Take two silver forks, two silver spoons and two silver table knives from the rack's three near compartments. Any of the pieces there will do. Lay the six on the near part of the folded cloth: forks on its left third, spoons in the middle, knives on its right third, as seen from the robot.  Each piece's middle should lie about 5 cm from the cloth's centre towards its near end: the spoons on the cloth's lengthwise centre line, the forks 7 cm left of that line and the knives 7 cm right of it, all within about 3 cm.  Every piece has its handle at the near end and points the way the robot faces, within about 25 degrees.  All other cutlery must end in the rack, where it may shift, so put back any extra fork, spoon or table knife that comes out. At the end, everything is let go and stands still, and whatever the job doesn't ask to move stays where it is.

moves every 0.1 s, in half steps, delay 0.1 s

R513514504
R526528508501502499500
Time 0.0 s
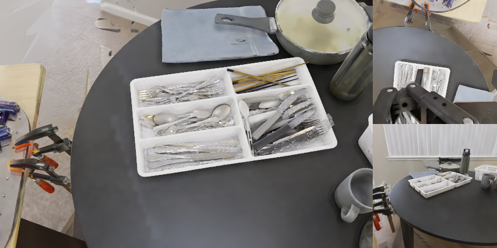C563 R433562351490599496470501595087e337506297

R554558516500504497500
R575584523501506496500
R599612530501508496500
R616628533500510494500
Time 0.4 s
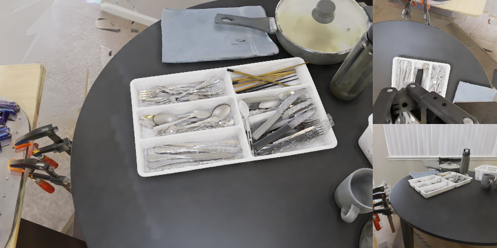C563 R441572354492600498471500596087e342504299

R625638536499512496500
R629642537499512496500
R632642537499512496500
R633642538499510496500
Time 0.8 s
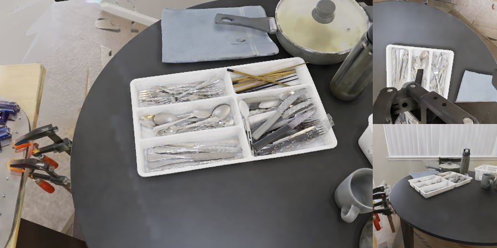C563 R459592359495600499476500597087e358500305

R632640540500510494500
R633638544501510496500
R629626545501510496500
R625618544501510496500
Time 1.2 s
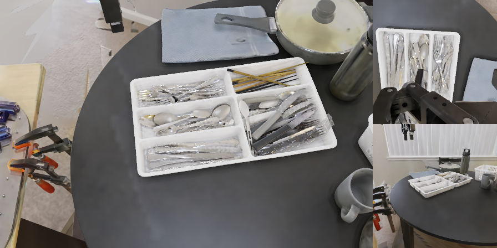C563 R473611362498600499480501598087e377498310

R605594539503508497500
R587572535503508497500
R561542526501506499500
R544520518
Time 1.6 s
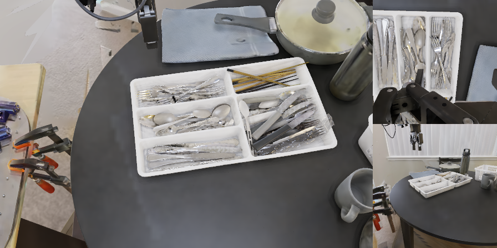C563 R487627367499600500483500599087e397502312

R530504512
R523496505
R518496504
R516496501
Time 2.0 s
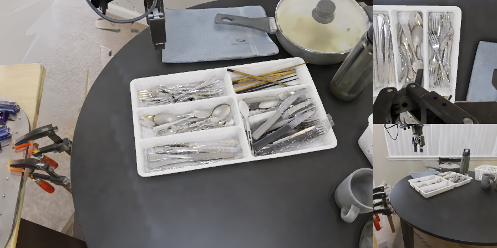C563 R489627368499600500484499599087e401503313

R513498501
R509500503
R504502501
hold
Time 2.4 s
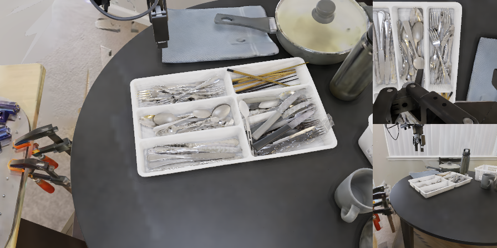C563 R491627368500600500485500599087e402503313

hold
hold
hold
hold
R503518491500496500460
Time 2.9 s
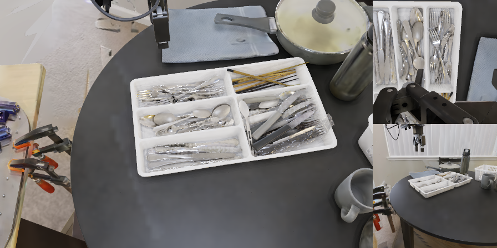C563 R491627368500600500485500599087e402504313

R510536482500494500460
R518574464500488500460
R524606447500482500460
R528632435501476501460
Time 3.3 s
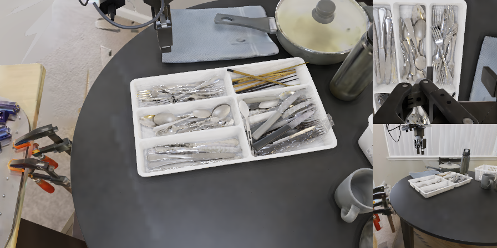C563 R493634365500600499482501598056e407506313

R532644428501472501461
R533648426501472501470
R533646429501472501479
R529634439501474501489
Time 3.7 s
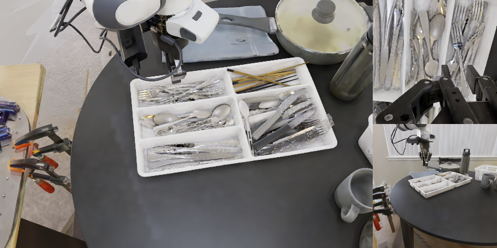C563 R497652355500600499473501596023e418512311

R529624450503476500500
R525596469501482499500
R520574480501486499500
R514544491499490499500
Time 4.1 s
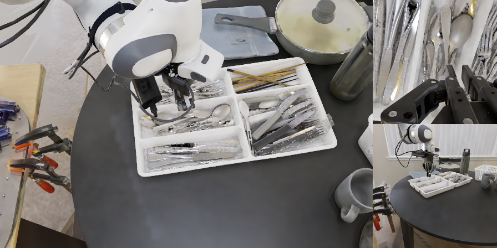C563 R500672348499600501465499594016e430521310

R511522494499492499500
R510506496499492499500
R507500496499492499500
R506498494499492499500
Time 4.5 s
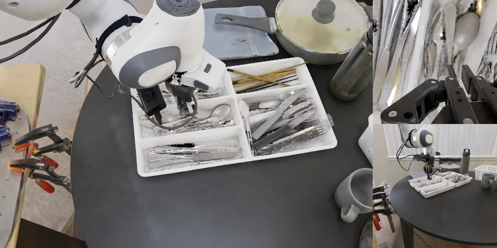C563 R501674348499600501464499593016e433524310

R503500494499494499500
R503500494
hold
hold
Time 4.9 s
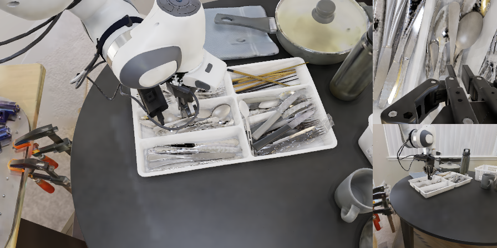C563 R502675347500600500461500592016e433524310

hold
hold
hold
hold
R499506501
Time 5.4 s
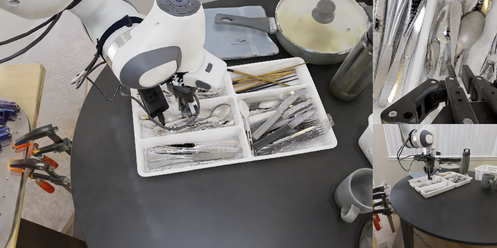C563 R502675347500600500461500592016e433524311

R499516501
R499532501
R499550501
R499556501
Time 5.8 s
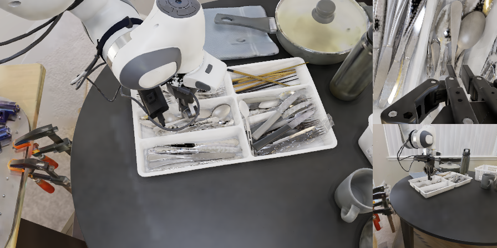C563 R502676347500600500461500592016e433525311

R501556501
R504546504
R507536504
R507528504
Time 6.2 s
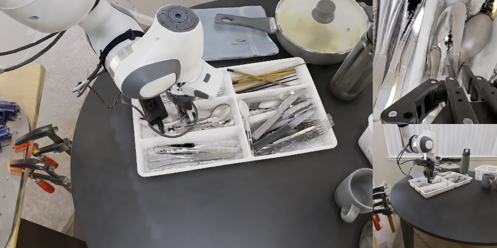C563 R501683347499600501461499592016e436528312

R506522503
R504518501
R504514501
R504512501
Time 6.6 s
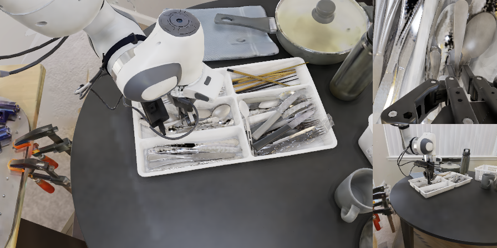C563 R501685347499600501461499592016e438530313

R504510501
R503508503
R503508503
R501508501
R501506501
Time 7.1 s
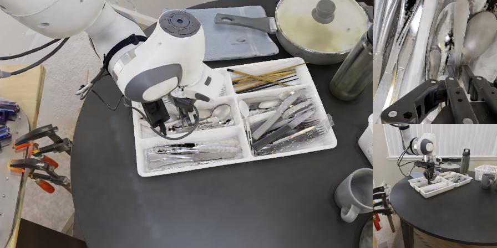C563 R502685347499600501461499592016e438531313

R500504500
hold
hold
hold
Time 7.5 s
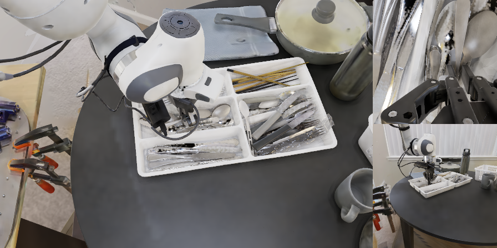C563 R502686347500600500461500592016e439531313

R500498500500500500483
R499498499500500500483
R499498499500500500486
R499498499500500500494
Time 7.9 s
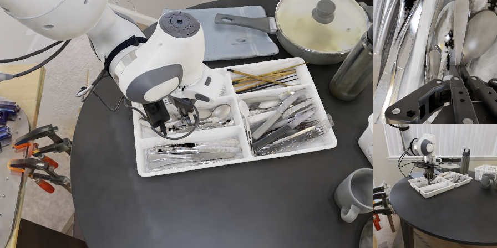C563 R502686347500600500461500592006e438531313

R499498499500500500494
R499498499500500500494
R499494499
R499488499
R497474500
R496460499
R493436499
R484416499
R473394502499502504494
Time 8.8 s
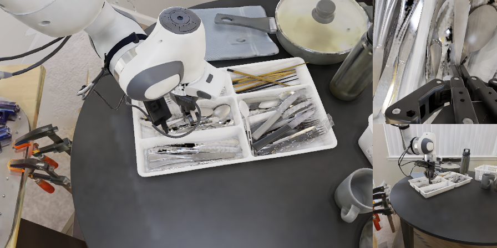C563 R504682348502600501461500592006e436528313

R463380503499506504494
R456368513500512506494
R449364523500518506494
R448376525499518507494
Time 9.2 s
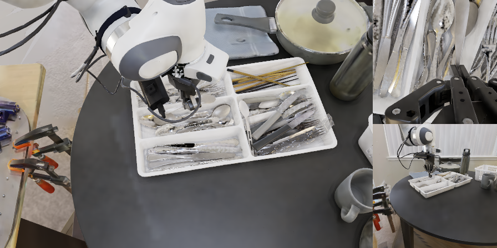C563 R504669350503600501464500593006e430521312

R449390523499518507494
R455422512499514507494
R459450505500510506494
R465474499500506506494
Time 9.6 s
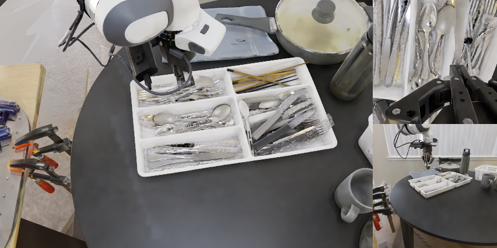C563 R501654354503600500471501596006e421513312

R467488499500502506494
R470492499500502506494
R473490502500502506494
R476488502500502506494
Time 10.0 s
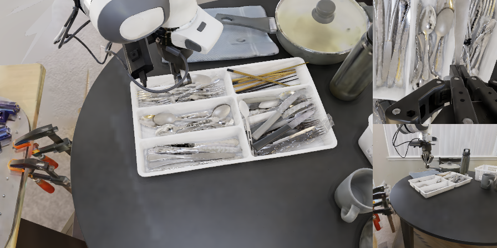C563 R499653354502600500472501596006e419512312

R479488502
R483488500
R490492499
R496498499
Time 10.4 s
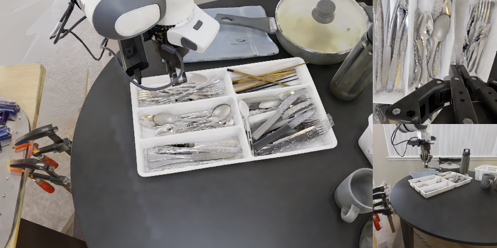C563 R497651354500600500474500596006e417511312

hold
R503504500
R503504500
R503504500
R503504500
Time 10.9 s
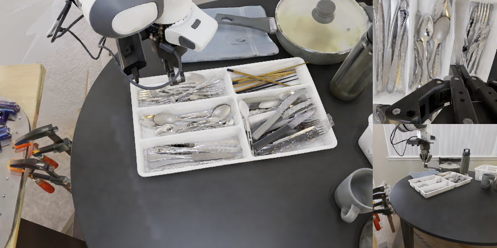C563 R496651354500600500473500596006e417510312

R503504500
R503504500
R503504500
R503504500
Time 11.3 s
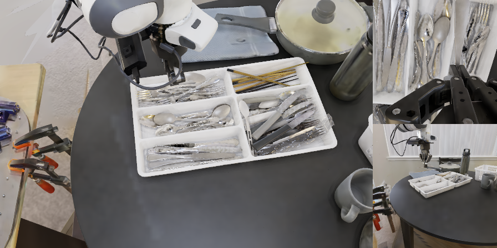C563 R496651354500600500473500596006e417511312

R506510525
R506516551501504499494
R509530605501508496494
R514540648501514493494
R520550682501516490494
R526560696500516489494
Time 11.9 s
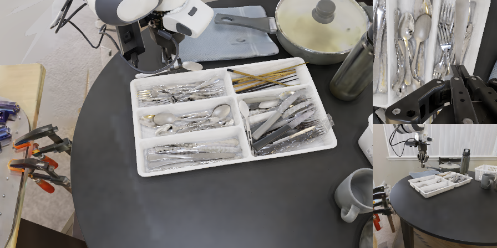C563 R494654371500600501475499597006e420515319

R533564698500518489494
R537568696500520489494
R541572689500518489494
R540574682498518487494
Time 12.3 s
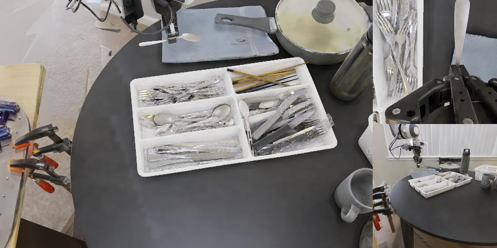C563 R494662400504600502482498598006e426525332

R538584658496514490494
R537594640497512492494
R553590606496510493494
R569584579497508494494
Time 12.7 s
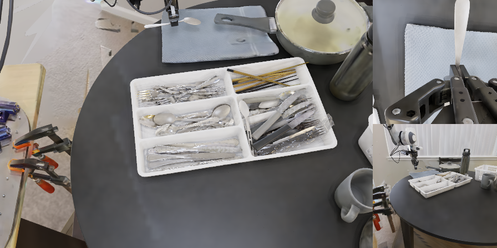C563 R495671420506600502485499599006e429538344

R592562551497508494494
R606546534497506494494
R602532524497504494494
R589526520497502494494
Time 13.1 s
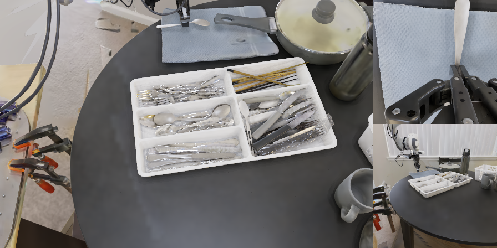C563 R506680427506600501488500599006e433553350

R568522516
R552522512
R538518510
R530514507
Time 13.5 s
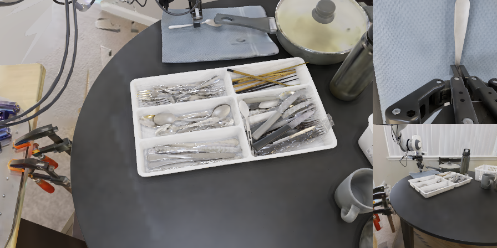C563 R512682429507600501488500599006e435560351

R523508505
R518506504
R514504503
R513504501
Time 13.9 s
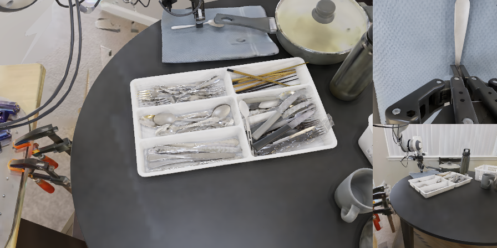C563 R514683429507600501488500599006e436563352

R510504501
R508504500
R506502500
hold
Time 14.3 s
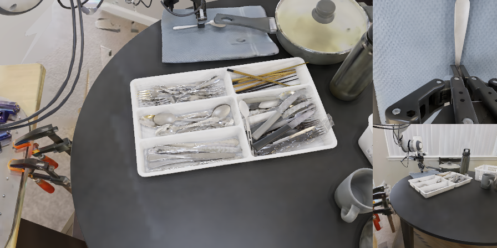C563 R515683429508600500488501599006e436564352

hold
hold
hold
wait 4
R499498499500502500514
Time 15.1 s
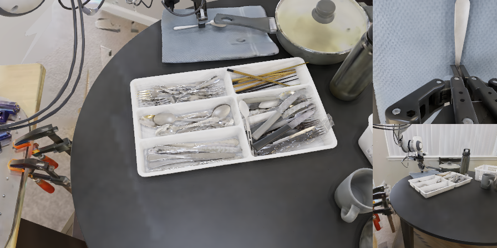C563 R515683430509600500488501599006e436565352

R499500499500502500512
R497498500500502500511
R497498500
R494488497
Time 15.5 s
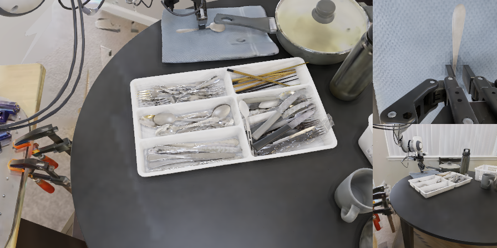C563 R515683430509600500488501599018e436565352

R489478494
R472452483
R454428472
R437410438
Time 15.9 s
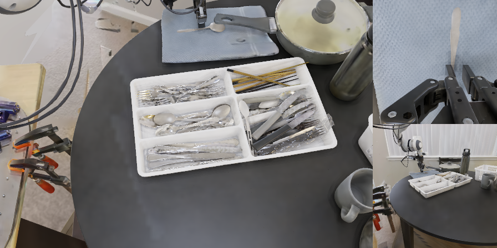C563 R514680430508600500489501599017e435560351

R426398407501500501500
R429406358503504503500
R435416318501506504500
R446438290503506506500
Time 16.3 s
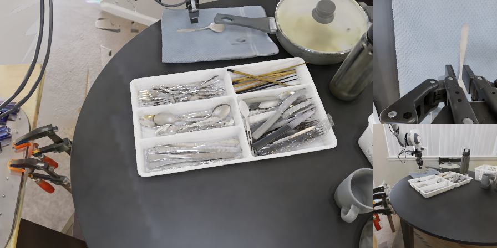C563 R509669420508600500490501599017e433545345

R451456281504506507500
R460474281504504507500
R465486287507504507500
R471490295509502506500
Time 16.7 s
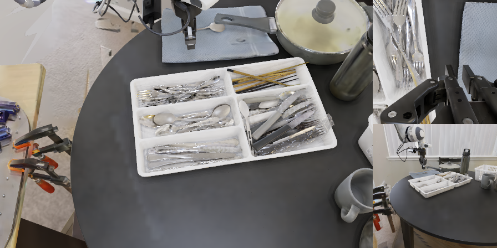C563 R506664385505600498495503600017e430528329

R475492302509502506500
R480494309507502504500
R481496316507504504500
R483506332507502501500
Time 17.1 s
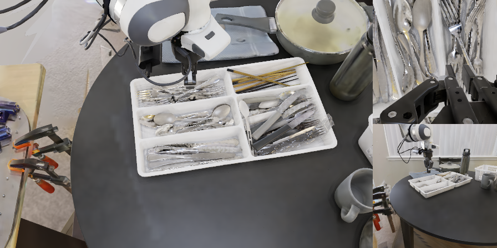C563 R506665355500600498499502600017e429521316

R483516343508502500500
R485528364507500499500
R485536384507500499500
R488538421506500497500
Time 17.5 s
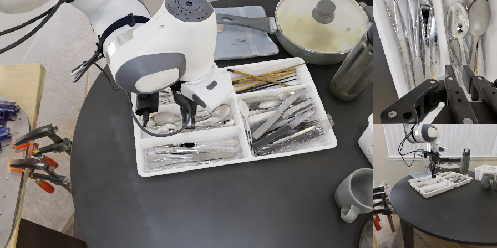C563 R504669332498600499500501600017e429520308

R494540452506498497500
R498532479506498497500
R500524492504498496500
R504516496504498496500
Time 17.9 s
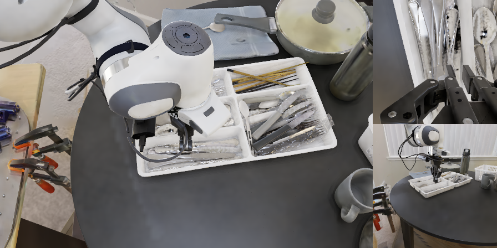C563 R503673326498600499501501600017e431521305

R506508494504498496500
R506506494504498496500
R506506494504498496500
R506506494504498496500
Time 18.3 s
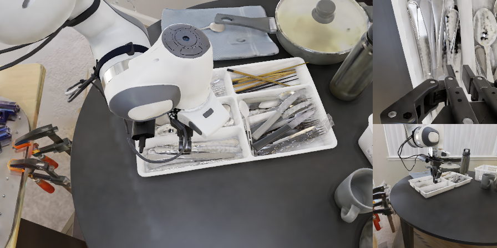C563 R503674326498600500501500600017e431521305

R504506496
R500504497
hold
hold
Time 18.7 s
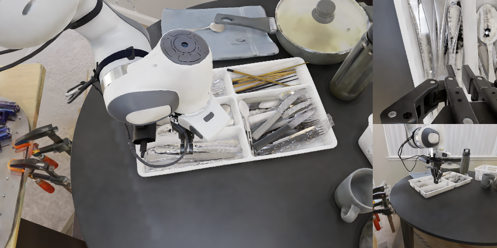C563 R504675325499600501500499600017e432522305

hold
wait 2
R501508501
R501516501
R506534503
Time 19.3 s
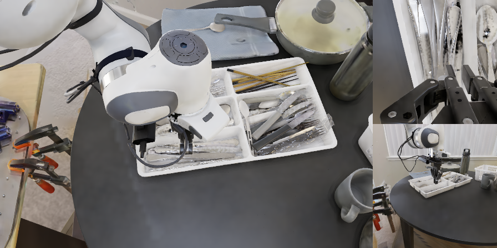C563 R503675326499600501500499600017e432522305

R507550504
R510556504
R513556504
R517546503
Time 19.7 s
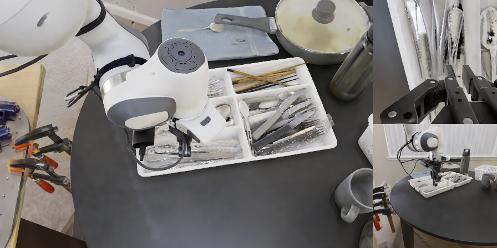C563 R502681326499600502500498600017e435525306

R517538503
R516528501
R516522501
R516514501
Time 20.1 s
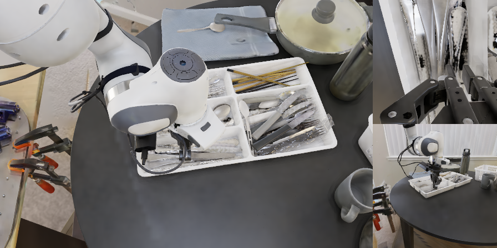C563 R503685326499600502500498600017e437528307

R516510501
R513508501
R513506501
R513506501
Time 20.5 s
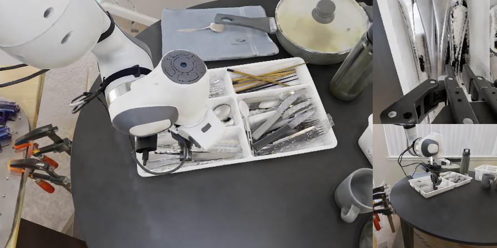C563 R503686326499600502500498600017e438529307

R513506501
R510506501
R506506500
R501504499
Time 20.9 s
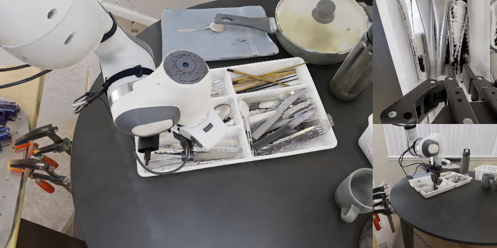C563 R504687327500600502500498600017e438530307

hold
hold
hold
hold
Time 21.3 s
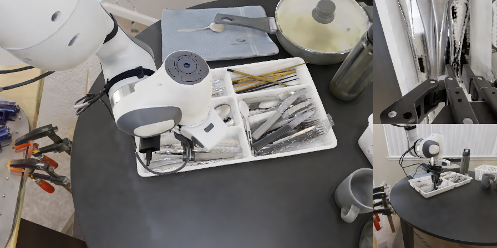C563 R505687327500600502500498600017e439531307

hold
hold
hold
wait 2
R499498499500498500482
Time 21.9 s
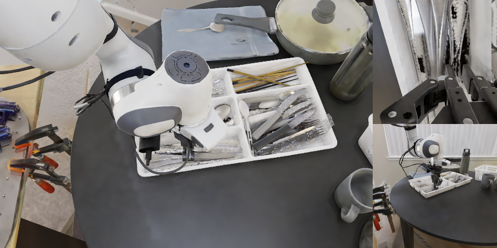C563 R505687327500600501500499600017e439531307

R499498499500498500482
R499498499500498500485
R497498500500500500490
R497498500500500500490
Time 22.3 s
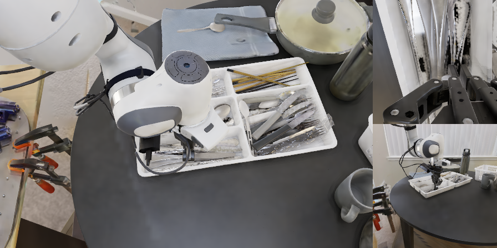C563 R505687326500600501500499600010e439530307

R497498500500500500490
R497492500
R497486500
R496472499
R494458500
R492434500
R487414502
R482394507500498500490
R475380512
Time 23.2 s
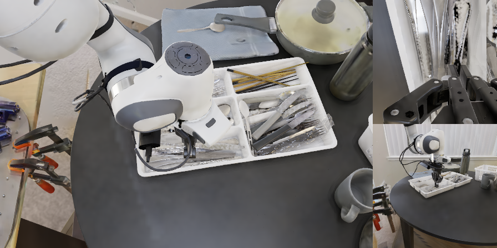C563 R505681326500600500499500600010e435526307

R469370523501494501490
R465366533501492501490
R465378536503490500490
R465392536504490501490
